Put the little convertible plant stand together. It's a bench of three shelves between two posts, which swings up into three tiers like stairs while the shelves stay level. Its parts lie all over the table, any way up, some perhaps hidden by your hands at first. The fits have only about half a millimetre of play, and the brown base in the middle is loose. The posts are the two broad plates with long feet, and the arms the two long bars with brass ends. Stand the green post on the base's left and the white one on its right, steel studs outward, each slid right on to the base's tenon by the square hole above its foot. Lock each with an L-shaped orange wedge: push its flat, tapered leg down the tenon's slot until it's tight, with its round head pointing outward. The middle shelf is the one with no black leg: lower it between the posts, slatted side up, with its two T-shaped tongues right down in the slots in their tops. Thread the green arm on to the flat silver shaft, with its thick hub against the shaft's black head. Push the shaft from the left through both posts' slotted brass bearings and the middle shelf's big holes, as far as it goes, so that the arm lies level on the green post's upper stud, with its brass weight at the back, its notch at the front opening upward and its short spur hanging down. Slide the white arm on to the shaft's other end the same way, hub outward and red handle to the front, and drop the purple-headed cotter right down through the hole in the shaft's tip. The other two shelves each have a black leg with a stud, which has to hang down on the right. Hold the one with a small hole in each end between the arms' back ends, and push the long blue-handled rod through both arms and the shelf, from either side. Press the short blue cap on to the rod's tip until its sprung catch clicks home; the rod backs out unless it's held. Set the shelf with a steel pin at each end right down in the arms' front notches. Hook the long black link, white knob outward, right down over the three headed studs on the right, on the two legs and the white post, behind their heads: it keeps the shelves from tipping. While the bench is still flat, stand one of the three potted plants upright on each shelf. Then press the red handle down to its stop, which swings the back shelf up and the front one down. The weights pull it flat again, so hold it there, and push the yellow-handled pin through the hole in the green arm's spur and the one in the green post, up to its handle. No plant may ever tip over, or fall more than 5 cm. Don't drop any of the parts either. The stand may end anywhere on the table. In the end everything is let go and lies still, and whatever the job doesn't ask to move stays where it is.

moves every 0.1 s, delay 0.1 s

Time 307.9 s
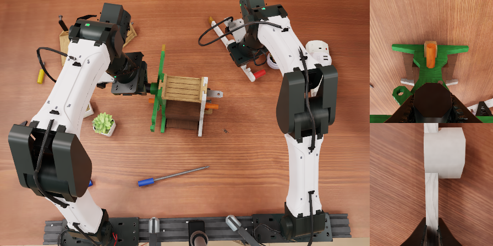C573 R538716367485598509589509545008 L470685330531595499511497599024

R497475516508500501494
R498479513507500501494
R498479513507500501494
R498479513507500501494
R498480512506500501494
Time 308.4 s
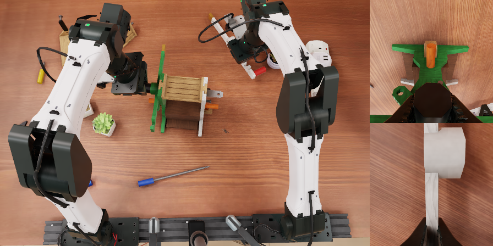C573 R537713370484598512589508546008 L470685330531595499511497599024

R499485508505500501494
R499490504
R500495501
hold
hold
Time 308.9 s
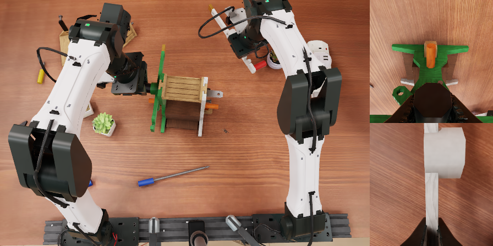C573 R537710371484597516589507546008 L470685330531595499511497599024

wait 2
R500502499
R500502498
R500502498
R501504496498500500494
R501506493497500499494
R500499488497501499494
